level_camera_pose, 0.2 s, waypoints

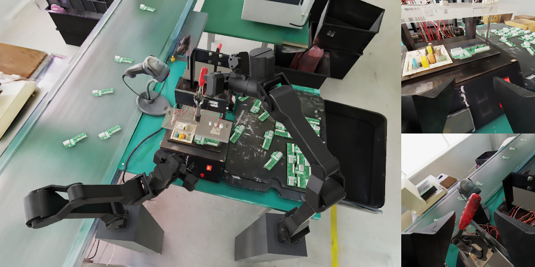R 49 555 519, -71 38 60, 71 42 57, 50. L -34 837 362, 58 37 72, 78 0 -63, 51. Camera 942, 2 87 50, 100 -2 0
R512639380429538560571542557050 L492709340558537572578500437051

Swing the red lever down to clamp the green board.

R510640381430537561571542557051
